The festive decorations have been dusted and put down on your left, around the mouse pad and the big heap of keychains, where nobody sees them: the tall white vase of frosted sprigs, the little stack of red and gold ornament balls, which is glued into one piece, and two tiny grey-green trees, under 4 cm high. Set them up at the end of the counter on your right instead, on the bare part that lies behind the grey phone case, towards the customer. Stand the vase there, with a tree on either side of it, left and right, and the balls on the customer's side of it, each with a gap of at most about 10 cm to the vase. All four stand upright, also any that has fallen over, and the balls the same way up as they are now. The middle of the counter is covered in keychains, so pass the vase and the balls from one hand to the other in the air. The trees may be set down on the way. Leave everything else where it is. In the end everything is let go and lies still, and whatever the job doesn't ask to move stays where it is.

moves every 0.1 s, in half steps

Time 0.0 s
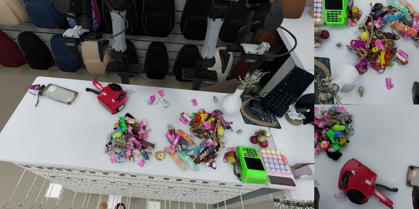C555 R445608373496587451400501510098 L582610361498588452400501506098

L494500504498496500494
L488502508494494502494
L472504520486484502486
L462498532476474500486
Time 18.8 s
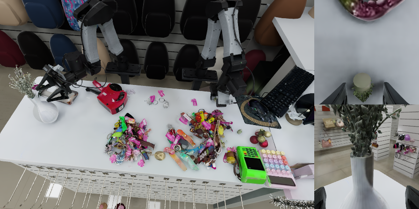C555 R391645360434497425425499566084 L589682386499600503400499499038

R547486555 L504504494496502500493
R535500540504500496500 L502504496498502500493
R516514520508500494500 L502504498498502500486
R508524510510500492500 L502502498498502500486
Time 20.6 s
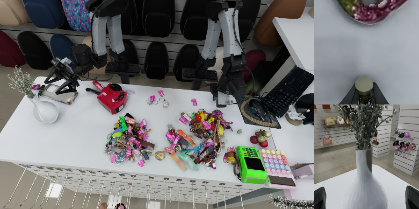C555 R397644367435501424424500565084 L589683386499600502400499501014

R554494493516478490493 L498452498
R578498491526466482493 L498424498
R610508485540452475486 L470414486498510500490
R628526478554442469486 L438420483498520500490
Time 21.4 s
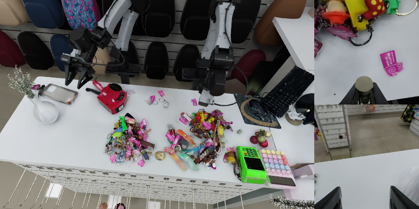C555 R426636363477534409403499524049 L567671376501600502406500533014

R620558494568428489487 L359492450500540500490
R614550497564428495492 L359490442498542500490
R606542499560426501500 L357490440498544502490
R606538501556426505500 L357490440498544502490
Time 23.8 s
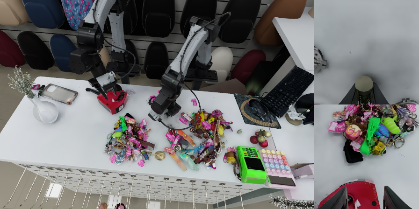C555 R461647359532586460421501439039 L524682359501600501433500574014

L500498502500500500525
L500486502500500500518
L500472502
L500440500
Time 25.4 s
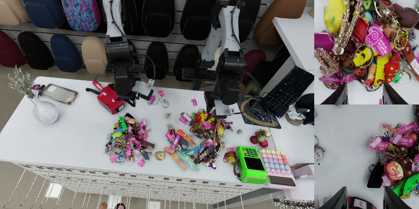C555 R489651356521597492473498404039 L575661351503599485401501489037

R568534527515422554500 L657478446464406492500
R566532523509422556500 L649486448464412488500
R564530519503422556500 L641496448468418486500
R560532517497424556500 L607524451476440488500
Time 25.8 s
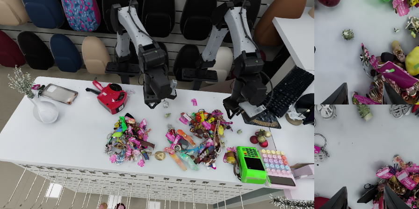C555 R506656357499600496516496401039 L597662346515596477414502449037

R558532513493424556500 L577548453482460490500
R550538507489430556500 L547544459486478492500
R544544501485436554500 L532530466486486494500
R526556500481448550500 L526506470484490494500
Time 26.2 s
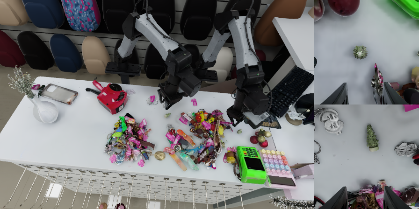C555 R520662360479597485552498415039 L602671342519596478419502441037

R516564492479458544500 L524492476486490494500
R502558488480472534500 L520488482488492494500
R494552488484480528500 L518488486490492494500
R486534488490490520500 L518488486492492494500
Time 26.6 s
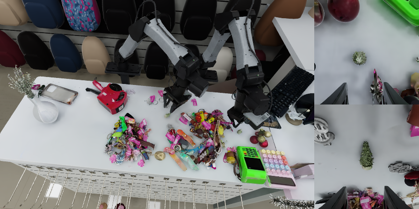C555 R524670359470591473565499424039 L603671341520595475420501440037

R484520492494494514500 L516490488492492496500
R482512496498498512500 L514490490494494496500
R480514502500498512500 L510492492494496498500
R480514506502498512500 L506494494
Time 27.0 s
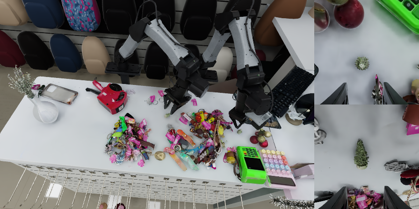C555 R524670358469590469566497425039 L605670340522594474421501438037

R480514506502498510500 L502494496
R482514506504498510500 L500496498
R488510504502500506500
R492504502
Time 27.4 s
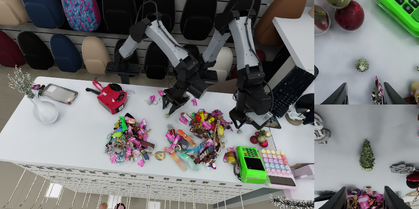C555 R523671358467589470567500426039 L605670340522594473422501438037

R494502502
R496500502
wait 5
R500506498500500500500 L506510498
R504516498502498500500 L512522498
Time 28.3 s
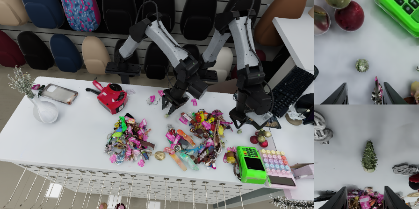C555 R522672359466589470567501426039 L605670339522593472422500438037

R504534496 L518546492
R508552494500496500500 L520570490
R508554494 L514574488
R510544494 L508568490506504502500
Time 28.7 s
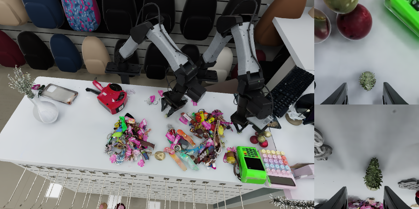C555 R521678359464589471567503426039 L609676338523593473423501436037

R510528490 L502542490
R510520490 L498526492
R508514492 L494522496
R506512494 L494520500
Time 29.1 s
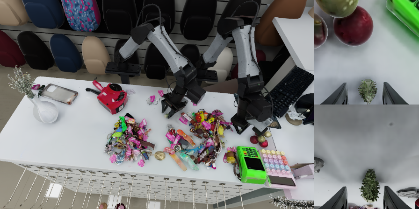C555 R522681359466589470568501426039 L610679337524593472423501436037

R506510496500498498493 L492522500504504502493
R504510496500498500493 L492522502504504502493
R504510496500498500486 L492520502504504502486
R504510498500498500486 L494516504504504502486
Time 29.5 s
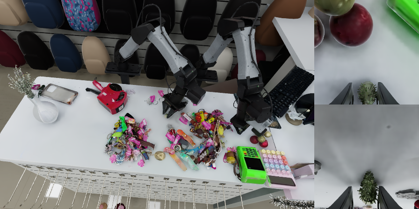C555 R522681358466589470568501426025 L610680337524593473423501437023

R504506498500498500486 L496508502502502502486
R502504498500500500488 L496508504502502502488
R502500498500500500490 L496508504502500502490
R502500498500500500491 L496506506502500502492
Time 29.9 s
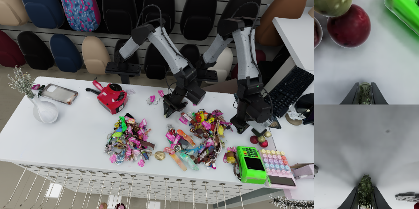C555 R522682358466589470568501427015 L610681337523593472422501437012

R502500500500500500495 L498506506502500502495
R502500500500500500495 L498506506502500502495
R500500498500500500495 L498506506
R500500498 L498506506
L498506506
L498506506
L498506506
R502490500 L498506506
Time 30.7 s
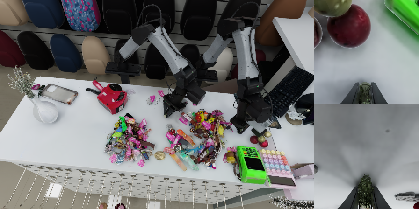C555 R522682358466589470568501427015 L610681337523593472422501437012

R502478500 L498506506
R500448500 L498506506
R498418502 L498506506
R482396504504510496490 L498506506
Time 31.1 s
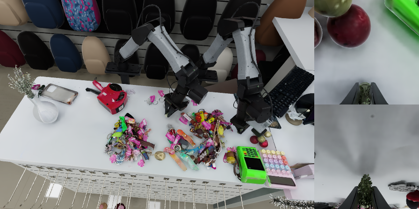C555 R524677357466589469568501427015 L610681337523593472422501437012

R466384508506518492490 L498506506
R432394517514536484490 L498506506
R402404517518556474490 L498506506
R380422520520572464490 L498506506
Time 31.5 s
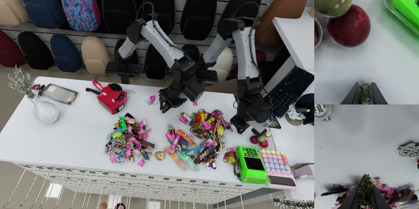C555 R514666355467593481554502416015 L610681337523593472422501437012

R374436524517580458490 L498506506
R378452532515584452490 L498496506
R386458533513584450490 L498486506
R394460529505582446490 L498454506
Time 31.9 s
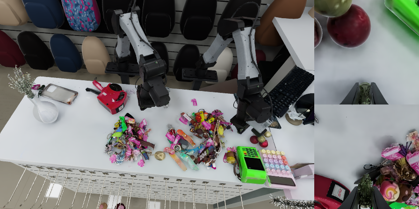C555 R491661356481598500513502401015 L609681337523593472422501437012

R400460523497582446490 L500424506
R402462523489582446490 L496386504
R404462517483580446490 L498352496494502496490
R402464517475578448490 L470348498490516496490
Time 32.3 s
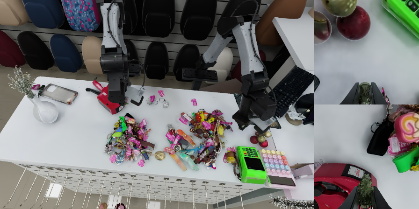C555 R469659360503600502469503405015 L608671338521595476421502438012

R398466515471578450490 L442364509490528496490
R394468519465576454490 L394408527496548498490
R392470519461572458490 L364440536496562498490
R386472523458570463490 L347460542496570498490
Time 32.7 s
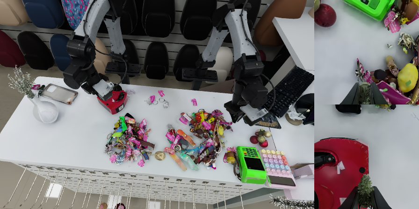C555 R449658366518598489435503424015 L595660340516594471411502455012

R380474526456568469490 L343468546496574500490
R374474526452566473490 L342470536492576502490
R372474526450562479490 L348472534490574502490
R368474518446556483490 L350478534490572502490
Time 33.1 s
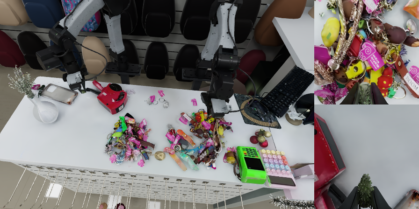C555 R422659376519591463408504462015 L566661349501595470400501500012

R366474510444550489490 L348482530488572502490
R362476498442538493490 L346484526486572504490
R358488492442530493490 L346486524486572506490
R352490482442520497490 L354492520486566506490
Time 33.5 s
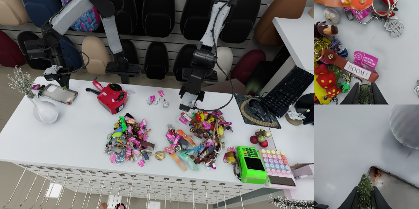C555 R402661381513582444401506486015 L544663356490596472406501535012

R342478472438516503490 L364502516488562506490
R341466456436510509490 L394520509490548506490
R347466450436508509490 L420528501490536506490
R369468424440506509490 L452538491488520508490
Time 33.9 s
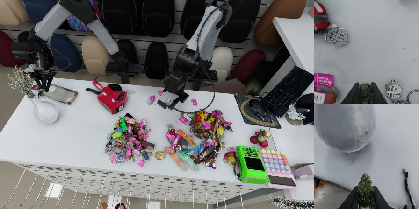C555 R373666378506565424400505497015 L526671361482596477421500562012

R389470403442506507490 L470548484488510508490
R414470371446504507490 L480540480488504508490
R430468347450502507490 L482526476488502508490
R448474353456502509490 L480506472486502510490
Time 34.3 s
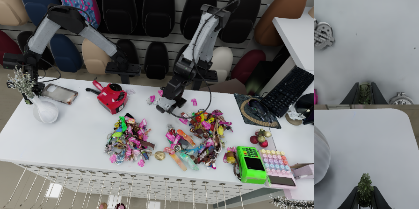C555 R360671362502550413400505501015 L526681362481596478423500564012

R454480371460502509490 L480500474486500510490
R465496418468502506490 L486500482490500506490
R469508452474502508490 L490500486494500504490
R482508474480500508490 L492500490
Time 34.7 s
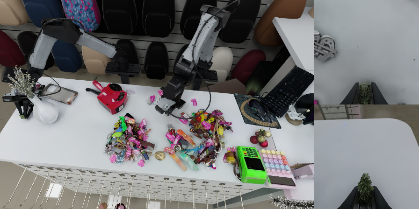C555 R357678349501543410400506502015 L524681360479594474423500564012

R488502484482498508490 L494500494
R494494488486496508490 L496500494
R498496492488496506490 L496500496
R500494494490498504490 L496500496
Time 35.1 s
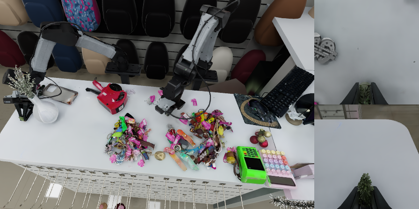C555 R355681348499538408400502502015 L524681359478594473423500564012

R502494496492498502490
R504494498
R504494500
R506494500
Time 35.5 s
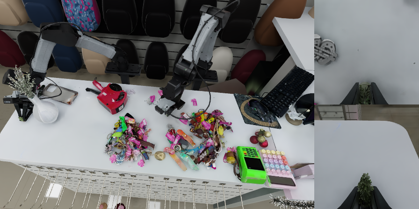C555 R355681348499537407400501502015 L523681359478594473423500564012

R506494498
R506494498
R506494500
R504496500
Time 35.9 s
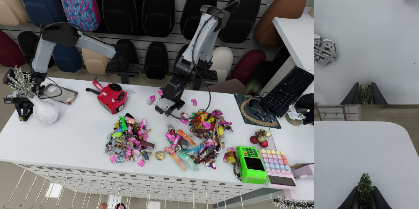C555 R355681348499536407400501502015 L523681359478594473423500564012

R502494500
R502496498
R500496498
hold
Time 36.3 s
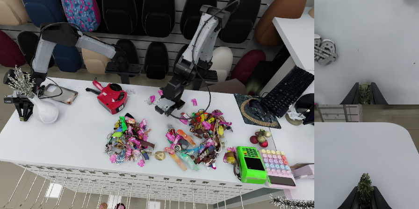C555 R355681348500536407400502501015 L523681359478594473423500564012

hold
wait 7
R498498500500500500524 L500498500500500500526
R498496502500500500524 L500498500500500500526
R498486506500500500518 L502484502500500500520
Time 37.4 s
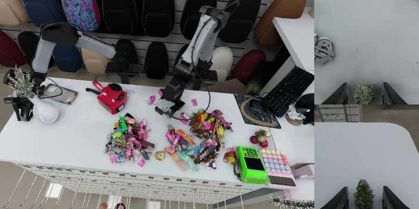C555 R355681348500536407400502501037 L524682359479594474423500564037

R500476510 L502462502
R500450526 L506426508
R501422542 L508392510494500504500
R515402576512498502500 L520366502492500506500
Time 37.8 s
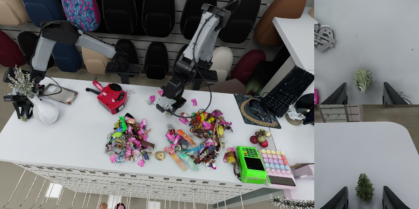C555 R355678351500537407400505501037 L525677362480595476423500564038

R531390604522496506500 L532358496492500506500
R560400619532492506500 L574388483500500500500
R586424627540490501500 L616416470508500494500
R619458608548488495500 L644436462512502490500
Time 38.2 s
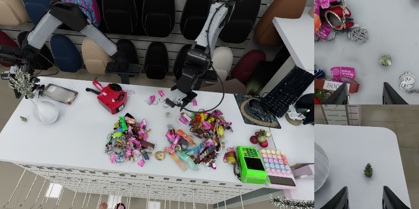C555 R359660368498547412400498501037 L537662356481595475421500561038

R645480588552486493500 L648442462512508490500
R669492562554486493500 L642450462514512490505
R683490538552484495500 L638456464516516490505
R688488522550484499500 L638458464516516490500
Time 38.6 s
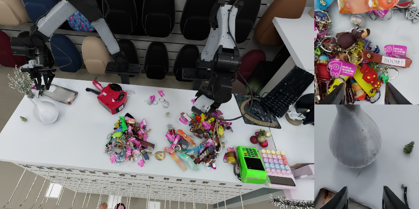C555 R383657375506565425400501493037 L562657346487597482420501560042

R682486518546486503500 L640458464516516492500
R674492516544490503500 L640460464514514492500
R668496516542492501500 L640466466516514492500
R664502510540494501500 L640472470514514490505
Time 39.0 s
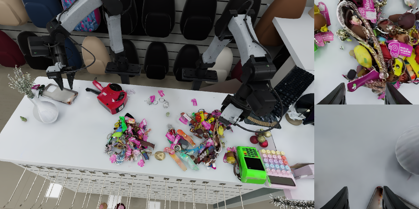C555 R408653374510577437402499482037 L583654337490599487421500561042

R660504508536496502500 L642474470514512488505
R658506506534498502500 L646476472508510484500
R654506504530500504500 L648474470502508482500
R648508502528500506500 L642480474498508478500
